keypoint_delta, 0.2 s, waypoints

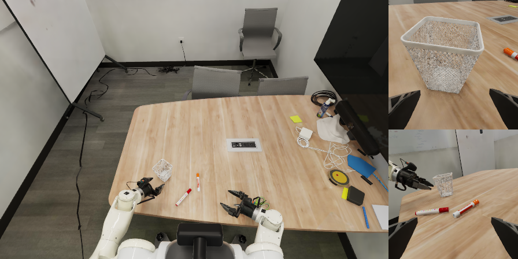R 161 1098 441, -84 12 53, 54 19 82, 89. L -245 1132 560, 48 54 69, 85 -8 -52, 86. Camera 1196, -1 75 66, 100 2 0

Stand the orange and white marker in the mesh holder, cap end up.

L544458497468543489470545460
